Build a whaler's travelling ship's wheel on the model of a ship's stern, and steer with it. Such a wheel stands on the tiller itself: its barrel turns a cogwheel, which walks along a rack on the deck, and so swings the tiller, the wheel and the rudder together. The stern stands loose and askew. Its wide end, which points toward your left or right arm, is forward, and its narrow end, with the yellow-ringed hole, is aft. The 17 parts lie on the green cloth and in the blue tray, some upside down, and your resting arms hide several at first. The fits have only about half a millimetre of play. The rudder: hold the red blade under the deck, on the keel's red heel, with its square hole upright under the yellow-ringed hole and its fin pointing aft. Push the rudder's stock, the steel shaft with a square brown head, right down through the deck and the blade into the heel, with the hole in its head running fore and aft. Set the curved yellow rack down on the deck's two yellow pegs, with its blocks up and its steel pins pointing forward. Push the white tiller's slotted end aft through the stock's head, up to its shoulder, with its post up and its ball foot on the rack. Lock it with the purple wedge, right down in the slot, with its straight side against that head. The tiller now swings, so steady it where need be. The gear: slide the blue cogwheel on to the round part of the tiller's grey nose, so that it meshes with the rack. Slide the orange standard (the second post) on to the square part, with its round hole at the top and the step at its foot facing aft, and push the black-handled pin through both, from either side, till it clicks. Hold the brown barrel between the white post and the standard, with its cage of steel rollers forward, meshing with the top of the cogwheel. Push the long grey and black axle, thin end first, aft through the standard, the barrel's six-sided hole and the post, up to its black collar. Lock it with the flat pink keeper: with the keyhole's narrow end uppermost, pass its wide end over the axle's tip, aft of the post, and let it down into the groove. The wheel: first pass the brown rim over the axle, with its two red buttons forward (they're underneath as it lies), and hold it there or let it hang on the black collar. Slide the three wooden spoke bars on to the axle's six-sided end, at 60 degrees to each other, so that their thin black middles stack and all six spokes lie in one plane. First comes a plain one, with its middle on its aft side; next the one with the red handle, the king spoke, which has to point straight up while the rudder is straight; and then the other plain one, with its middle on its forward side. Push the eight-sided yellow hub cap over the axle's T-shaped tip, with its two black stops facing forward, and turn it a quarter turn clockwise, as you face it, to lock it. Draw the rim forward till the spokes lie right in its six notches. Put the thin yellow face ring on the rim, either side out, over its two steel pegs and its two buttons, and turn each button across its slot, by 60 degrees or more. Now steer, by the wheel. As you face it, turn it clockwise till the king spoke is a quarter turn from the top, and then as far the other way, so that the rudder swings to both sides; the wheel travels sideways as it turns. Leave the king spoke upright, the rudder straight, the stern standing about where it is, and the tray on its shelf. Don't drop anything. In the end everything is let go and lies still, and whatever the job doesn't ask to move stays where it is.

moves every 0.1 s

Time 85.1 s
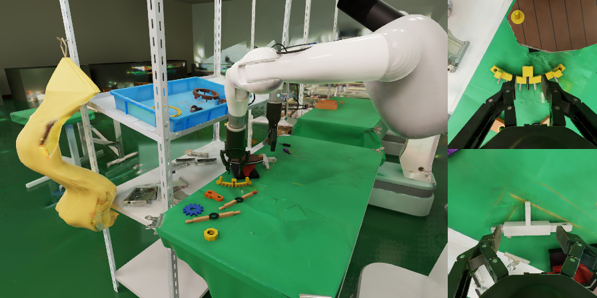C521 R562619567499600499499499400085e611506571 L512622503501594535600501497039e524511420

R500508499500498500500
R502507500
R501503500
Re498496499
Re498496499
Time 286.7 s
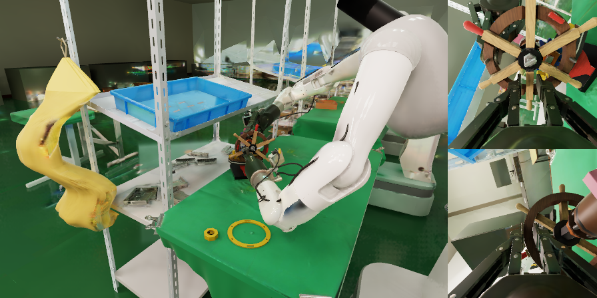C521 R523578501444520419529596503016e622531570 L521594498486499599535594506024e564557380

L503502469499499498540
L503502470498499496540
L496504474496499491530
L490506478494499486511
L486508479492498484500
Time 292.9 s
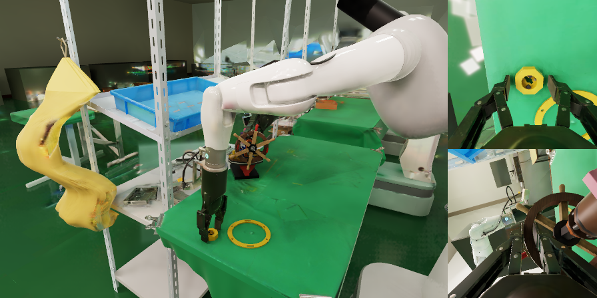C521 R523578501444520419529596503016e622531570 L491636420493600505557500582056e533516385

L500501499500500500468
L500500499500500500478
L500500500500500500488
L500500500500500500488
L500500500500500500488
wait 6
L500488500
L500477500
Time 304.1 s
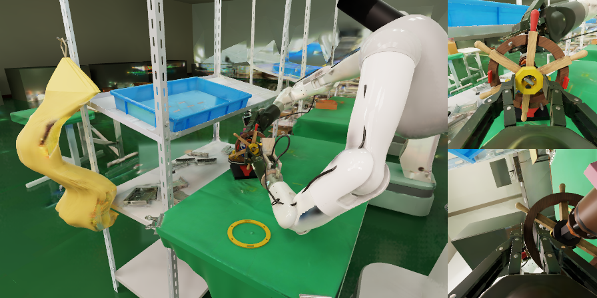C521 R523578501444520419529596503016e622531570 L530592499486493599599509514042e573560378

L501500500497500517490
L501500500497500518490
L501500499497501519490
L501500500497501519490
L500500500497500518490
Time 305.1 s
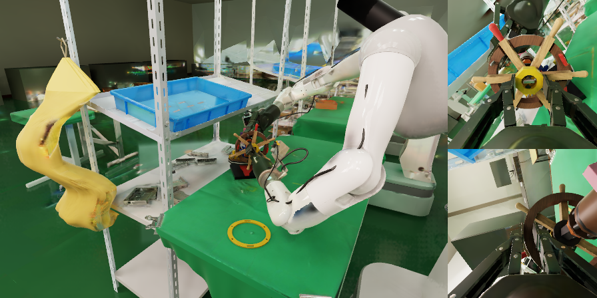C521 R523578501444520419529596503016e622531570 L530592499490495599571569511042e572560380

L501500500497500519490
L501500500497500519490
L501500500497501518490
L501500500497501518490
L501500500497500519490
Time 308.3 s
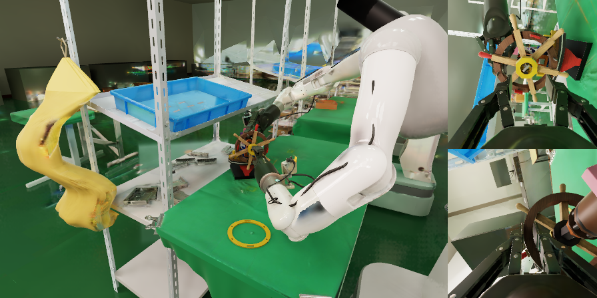C521 R523578501444520419529596503016e622531570 L529592486491503600515599499054e573555372

L491507485494498484500
L490508484493498483500
L489508484493497483500
L489509483493497483500
L489509483492496483500
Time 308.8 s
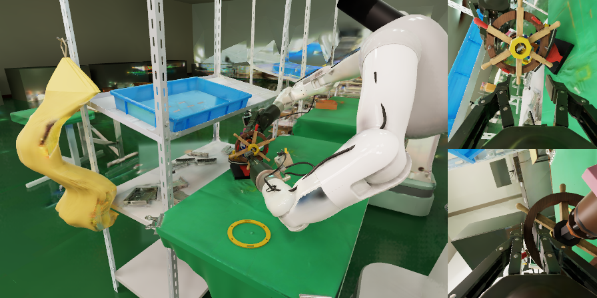C521 R523578501444520419529596503016e622531570 L524596478490518598545588489054e571544363

L488508484492496483500
L489509484492496483500
L489509484492496483500
L489507484493495484500
L489507483493494484500
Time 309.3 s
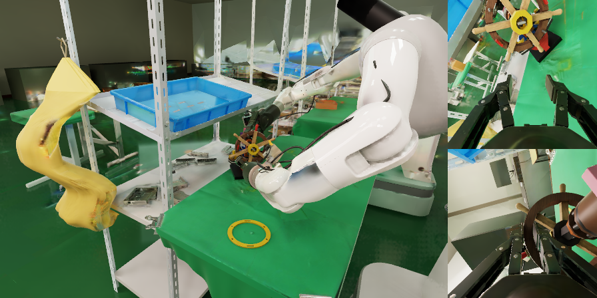C521 R523578501444520419529596503016e622531570 L519601470490534593572567484054e566531357

L490507484492494484500
L490506484492494485500
L491506483492494485500
L492507483492493485500
L492507483492493485500
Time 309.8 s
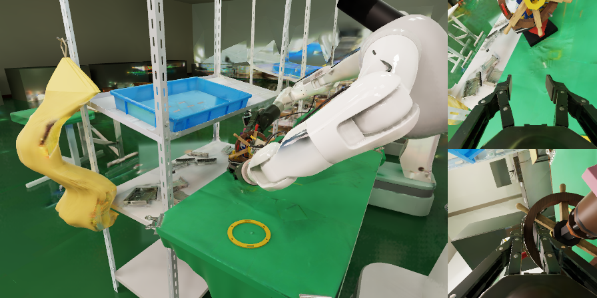C521 R523578501444520419529596503016e622531570 L514604461491549586591540487054e562519355

L493507483491493485500
L494506482491492486500
L494505482492491487500
L496506483493492488500
L496504486494493491500
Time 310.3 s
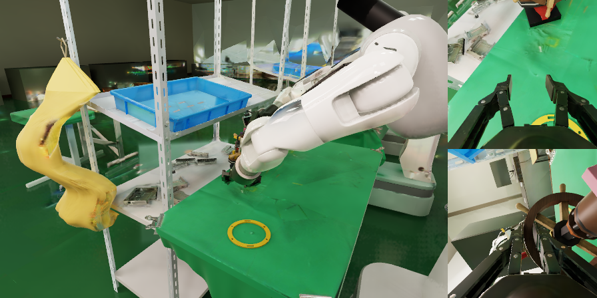C521 R523578501444520419529596503016e622531570 L512607453492563577599514498054e560512355

L498503489495495493500
L499502493497497496500
L500502495497498497500
L500502494497496495500
L498502492497496495500
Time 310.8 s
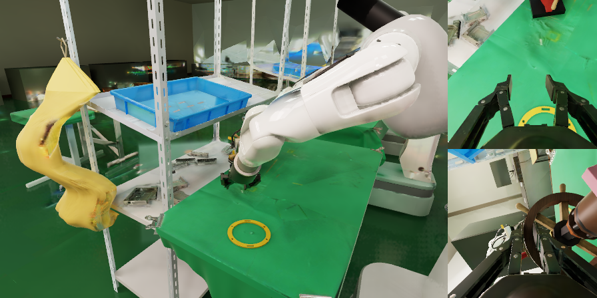C521 R523578501444520419529596503016e622531570 L511608449493568573600505505054e559510355

L499502492497496495500
L500502492497496495500
L501501495498498497500
L500501498
hold
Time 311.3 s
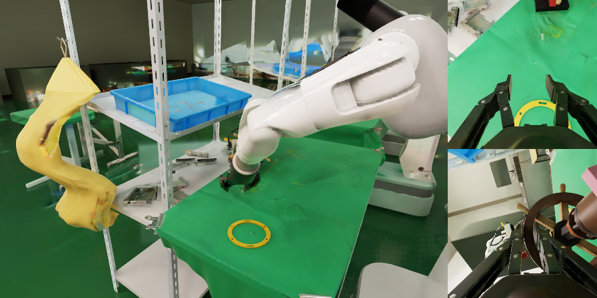C521 R523578501444520419529596503016e622531570 L511609447494571570600500509054e559509355

hold
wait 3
L500502493496495495500
L500504485493490489500
L499504481492489489500
L499505481492488490500
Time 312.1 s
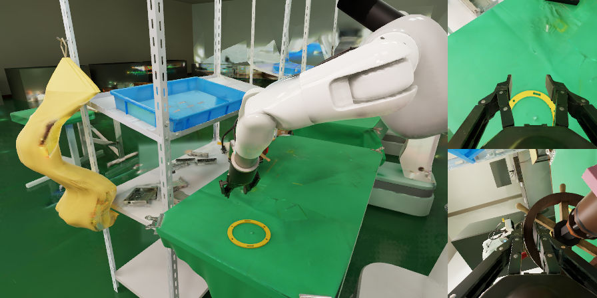C521 R523578501444520419529596503016e622531570 L511611441495578563596486525054e559509355

L501504481492488490500
L501505480491488490500
L500504481491488490500
L501504483492488491500
L502504483492487491500
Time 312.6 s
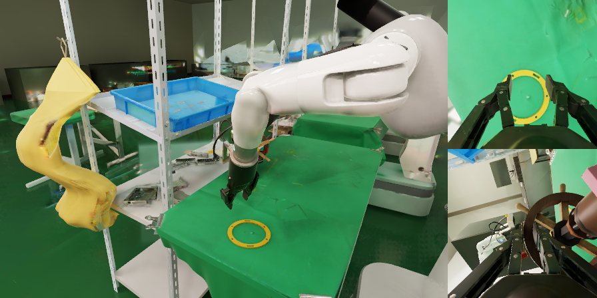C521 R523578501444520419529596503016e622531570 L511613432497586551584475548054e558509356

L503505483492487490500
L503504485492488491500
L503504485491487491500
L503503485491487492500
L504503486491487492500
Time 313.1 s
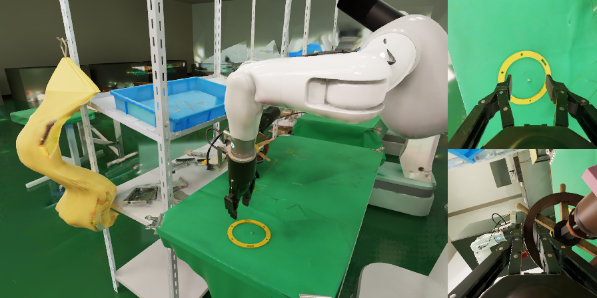C521 R523578501444520419529596503016e622531570 L513616423502594535560471574054e552513360

L505503485490487492500
L504503486490487493500
L504503486490486493500
L505503487490486493500
L505503488490487493500e484496515
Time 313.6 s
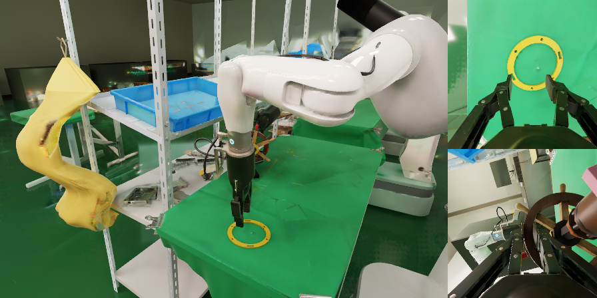C521 R523578501444520419529596503016e622531570 L515617416507598520537479591054e546516367

L505502488490487493500e484493516
L504501489490486494500
L504501490489486495500
L505502491490487495500
L504501493491489495500
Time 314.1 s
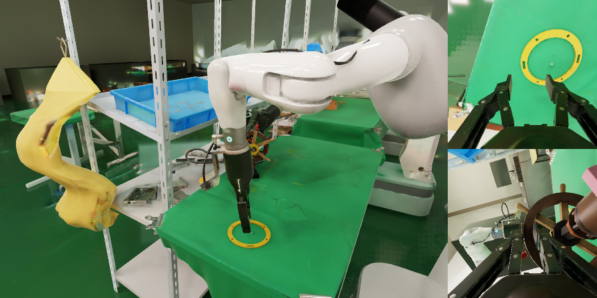C521 R523578501444520419529596503016e622531570 L518618409515599503508496600054e538512375

L503505497494493497500
L502507501498498499500
L502508500e499494500
L503508498499499499500e499491500
L501505499
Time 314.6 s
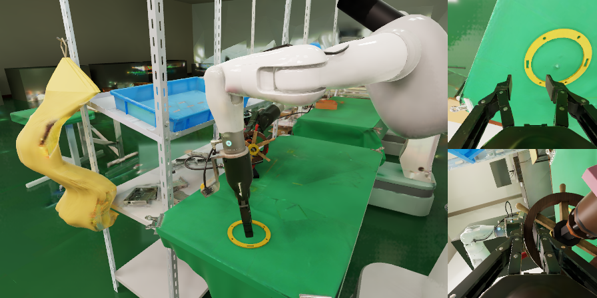C521 R523578501444520419529596503016e622531570 L519621409518598499503500600054e536510378

R500500499 L500503500
R501500498
R501500497500499499490
R502501497 Le499489499
R501500496 Le499488499
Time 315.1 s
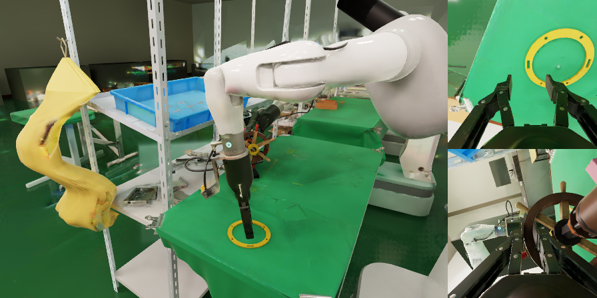C521 R523578500445520419529596503016e622530570 L520622409518598499503500600054e535508379

R501500497 L499499502
hold
hold
hold
hold
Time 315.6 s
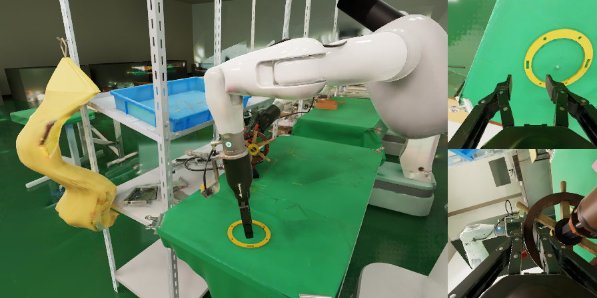C521 R523578500445520419529596504016e622530570 L520622409518598499503500600054e535507379

hold
hold
hold
L501509500500500501474
L503518500500499501474
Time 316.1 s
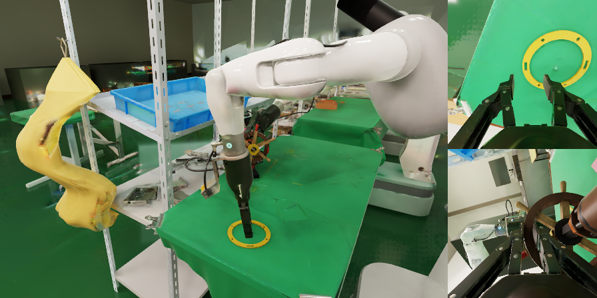C521 R523578500445520419529595504016e622530570 L519623410517599500503500600047e535507379

L503515497500499500482
L503513497500500500495
L502513499
L503513498e499499502
L501509498e498497502
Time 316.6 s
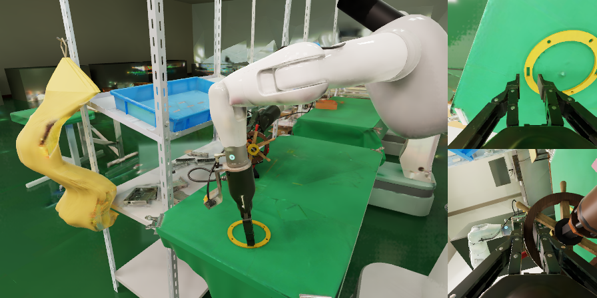C521 R523578500445520419529595504016e622530570 L521631409517599500503500600028e536509378

L500507500
L500507501
L502507499
L502507499
L501508499
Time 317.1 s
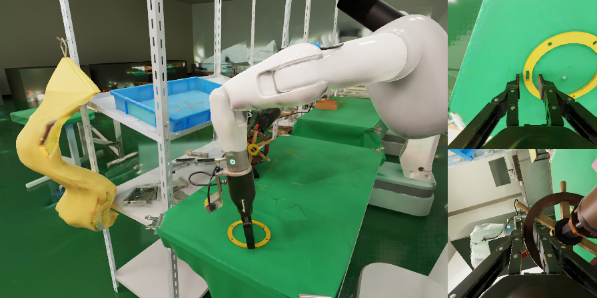C521 R523578500445520419529595504016e622530570 L521634409517599500503499600028e536510379

L501507499
L501504499
L500501498
L500500499499500500477
L500500499499500500477
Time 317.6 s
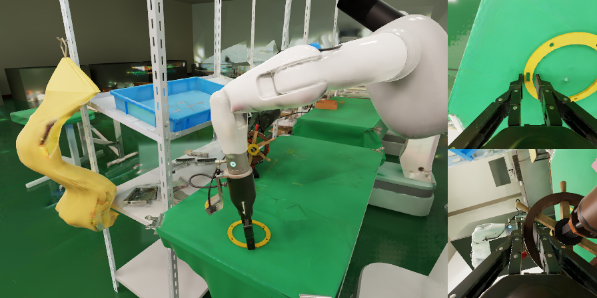C521 R523578500445520419529595504016e622530570 L522635409517599500502500600017e536510379

L500500499500500500485
L500500499500500500492
L500500499500499500492
L500500500500500500492
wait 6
L500489500
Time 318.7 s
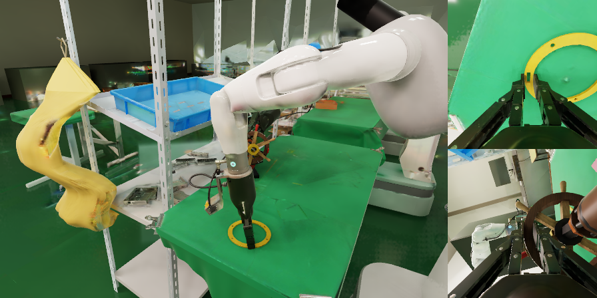C521 R523578499445520419529595504016e622530570 L522635409517599500503500600014e536510378

L500477500
L498476504503502501490
L497482507507505502490
L495488512510508504490
L493491517513509506490
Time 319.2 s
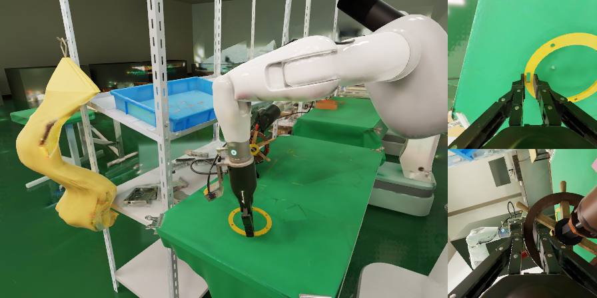C521 R523578499445520419529595504016e622530570 L520626413513599509513489599014e540506372

L493492521514511507490
L494492520514511506490
L493491523514511506490
L492490524513510507490
L493490525513510508490
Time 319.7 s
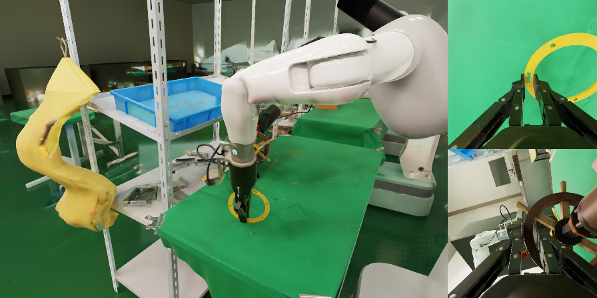C521 R523578499445520419529595504016e622530570 L517621424506595531537469588014e548506363

L494490525513510508490
L494489525513510508490
L494488527513510509490
L494488527513510509490
L495488527512510509490
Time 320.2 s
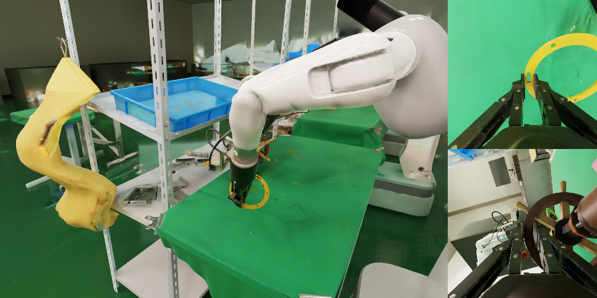C521 R523578499445520419529595504016e622530570 L514616437500587549558460571014e553506359

L495488528512509510490
L496487529512509511490
L497487529512508511490
L497487528512508511490
L499488527511508511490
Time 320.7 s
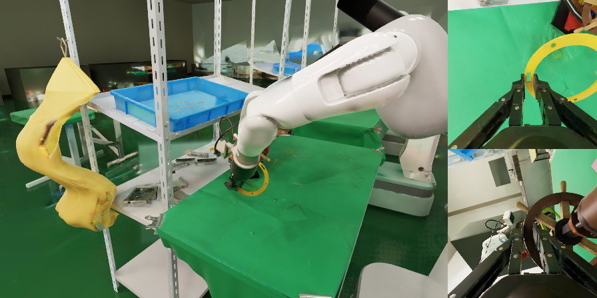C521 R523578499445520419529595504016e622530570 L512609453494572569580462547014e556506357

L499487527511507511490
L500487527511506511490
L500487527511506512490
L502487527512506512490
L503486527512505512490
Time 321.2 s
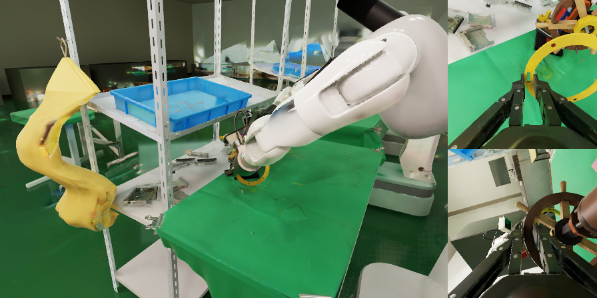C521 R523578499445520419529595504016e622530570 L512602467489555583593477527014e556509357

L504487525512504511490
L504486524512504512490
L505486523512503512490
L506486524512503512490
L506487523512503513490
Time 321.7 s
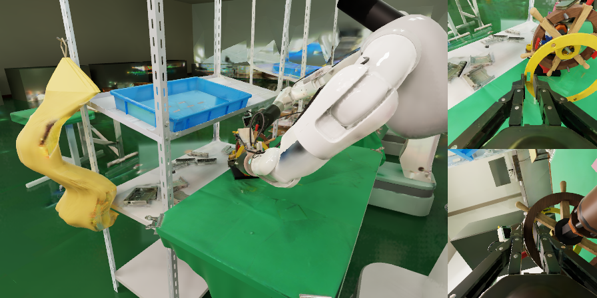C521 R523578499445520419529595504016e622530570 L514595478485533593599498517014e555518360

L506488521511502512490
L505492514507501507490
L503493512506501506490
L501493512506501508490
L504494512506501506490
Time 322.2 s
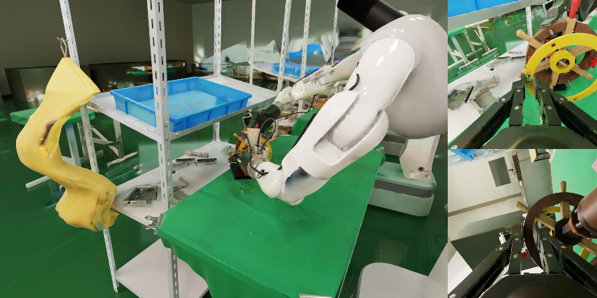C521 R523578499445520419529595504016e622530570 L516592485483519597598512515014e556528363

L502496509503500503490
L500498508
L499498509
L499498509501500501490
L499497509e501509504
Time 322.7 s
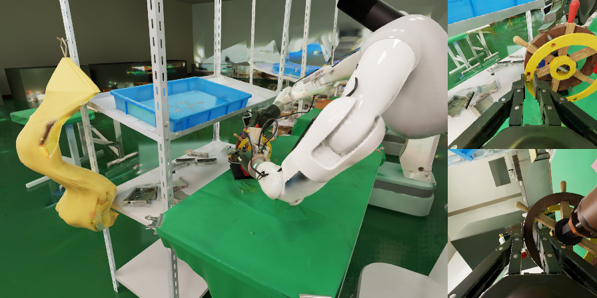C521 R523578499445520419529595504016e622530570 L516591489483517597598514515014e556531364

L499499507
L501500504
L501500502
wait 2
L501499502
L501498504501501499490
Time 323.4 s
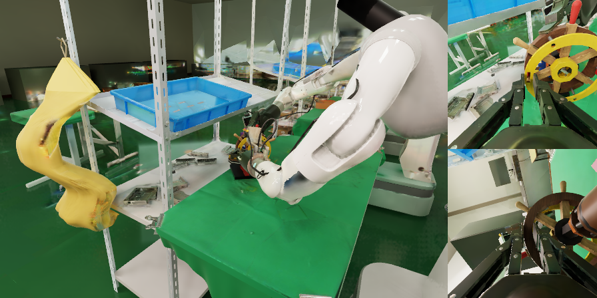C521 R523578499445520419529595504016e622530570 L516591490482517597598515515014e556532364

L500498505
L500498505
L500499505
L500500505
L500500505
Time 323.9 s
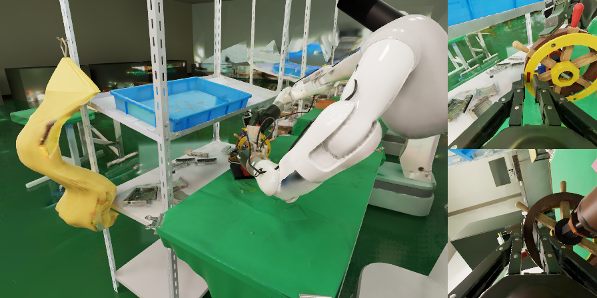C521 R523578500445520419529595504016e622530570 L515590492483516597598514514014e556533365

L500499505
L500499503
hold
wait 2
L500499503
L500499506
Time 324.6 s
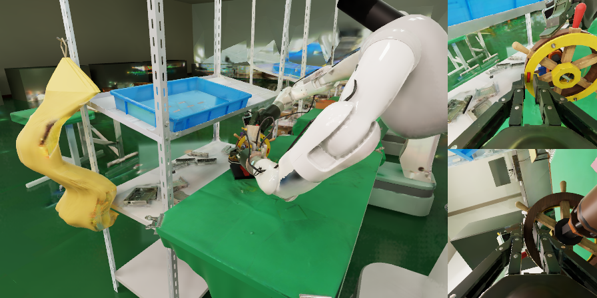C521 R523578500445520419529595504016e622530570 L515590494483516597598514514014e555533366

L499500507
L499500507
L500500504
hold
hold
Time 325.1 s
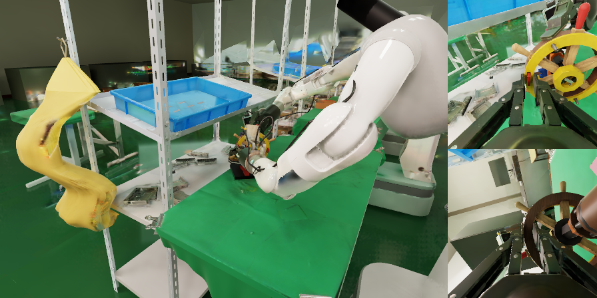C521 R523578500445520419530595504016e622530570 L515590496483516597598514514014e555534367

hold
L501499501500500500514
L501499501500500500514
L500499500500500500512
L498501498
L499501499
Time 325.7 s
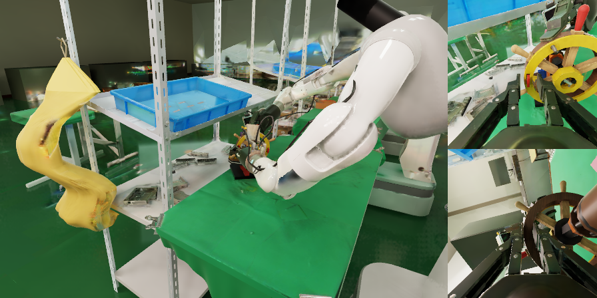C521 R523578500445520419530595504016e622530570 L515590496483516597598514514026e555534366

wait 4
L501498490
L503497481
L503497477
L503497480
L503497483
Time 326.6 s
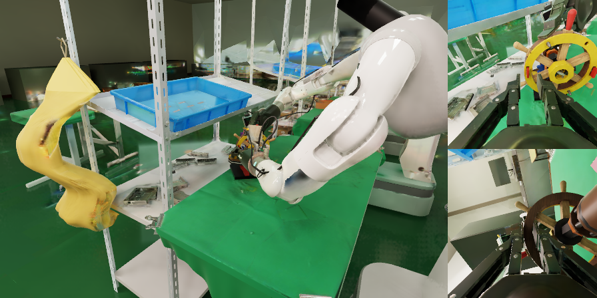C521 R523578500445520419530595504016e622530570 L516588488483516597598513515026e556531364

L502498488
L500501493504501501500
L499503496509502502500
L504505501512503503500
L506503504513502503500
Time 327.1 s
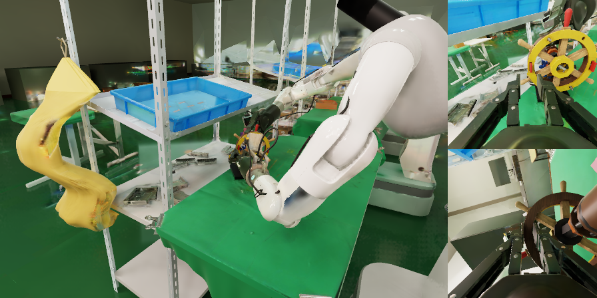C521 R523578500445520419529595504016e622530570 L515589484484504599598516515026e557541370

L505501508509501501500
L504499510504501500500
L500498509
L500499508
L501500506
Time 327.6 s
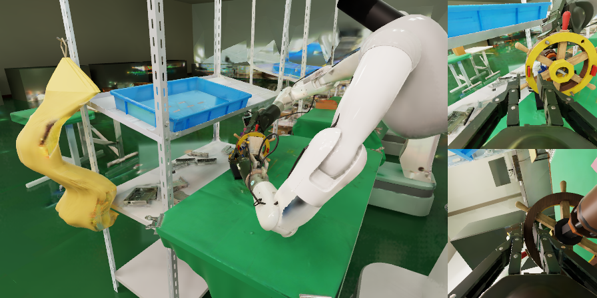C521 R523578500445520419529595504016e622530570 L516589487485498599598516515026e558549376

L501500503e502506505
L501500502e502505504
L502501501e501504504
L502501501
L502501501e499504505
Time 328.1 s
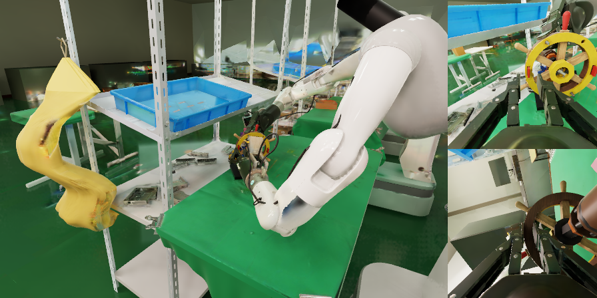C521 R523578500445520419529595504016e622530570 L516589488485498599598516515026e558549377

Le499504505
Le499503504
Le499503504
Le499503504
L499500506501500500489e499503505
L497499512501500499489e498503506
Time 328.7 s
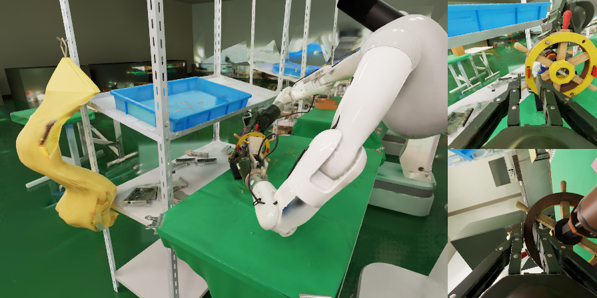C521 R523578500445520419529595504016e622530570 L516589489485498599598515515021e558550377

L498499513500500499492
L498500511
L498501508
L498500506
L500500506
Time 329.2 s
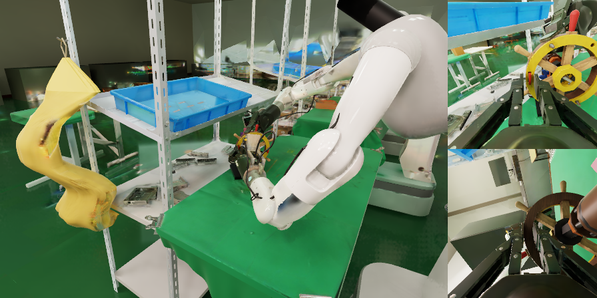C521 R523578500445520419530595504016e622530570 L515589494485498599598514515016e557550378

L500500506
L501500504500501499490
L501501502500501499490
L501501500500500500494
hold
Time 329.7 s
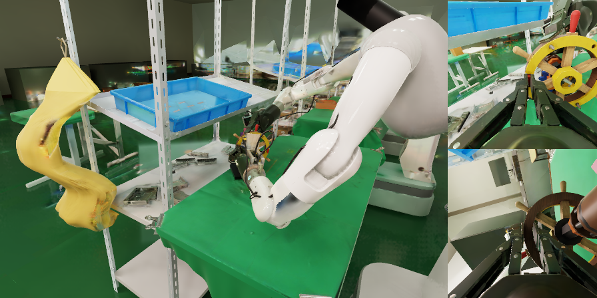C521 R523578500445520419529595504016e622530570 L515589495486498599598514514004e557550379

hold
hold
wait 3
L500501500503500483500
L500500500505501466500
L499500500506501461500
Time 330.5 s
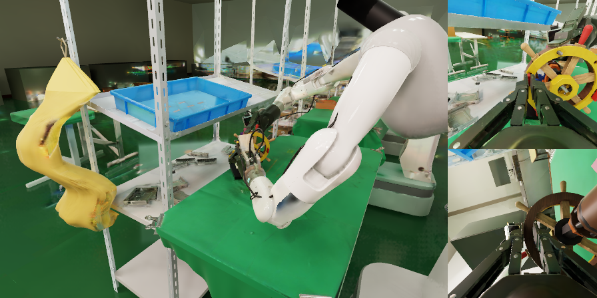C521 R523578500445520419529595504016e622530570 L515589495486498599597481514004e556550379

L499499500506501462500
L499499500506500461500
L499499500506500461500
L499499500506501461500
L499499500506501462500
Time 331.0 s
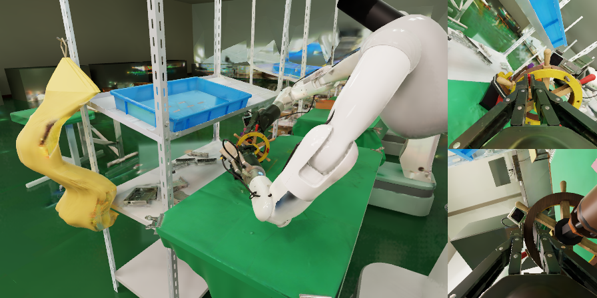C521 R523578500445520419530595504016e622530570 L515589495485498599558419507004e554548379

L500499500506501462500e500501501
L500500500507500461500e501501501
L500500500504500479500
L501500501501500495500
L500500501500500500509
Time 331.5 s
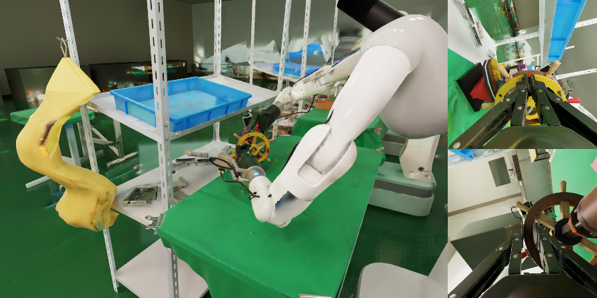C521 R523578499445520419530595504016e622530570 L515589495485498599521402501005e554548379

L500500501500500500509
L500500500500500500507
hold
hold
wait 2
L501499496
